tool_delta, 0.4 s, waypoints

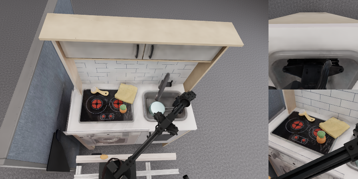R 320 807 341, -17 98 -1, 4 -1 -100, 29. Camera 764, 8 87 49, 100 -9 0

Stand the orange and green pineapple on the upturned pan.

R423529368482490502525
